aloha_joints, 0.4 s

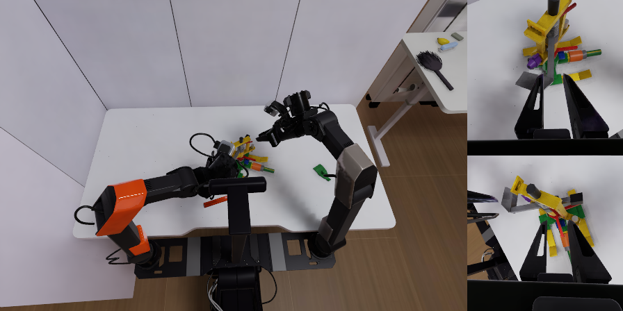R joints 23 102 -103 52 34 -12, 317 -97 219, 23 70 -68, 76 -57 -32, 23. L joints -69 95 -76 22 33 -23, 240 9 189, 69 -37 -62, -47 -88 0, 23. Camera -144 24 921, 49 -3 -87, -5 -100 1
[-1.197, 1.657, -1.333, 0.392, 0.578, -0.409, 0.24, 0.394, 1.775, -1.800, 0.915, 0.585, -0.203, 0.25]

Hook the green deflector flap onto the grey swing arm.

[-1.197, 1.656, -1.333, 0.392, 0.578, -0.410, 0.26, 0.441, 1.779, -1.727, 0.980, 0.336, 0.120, 0.25]
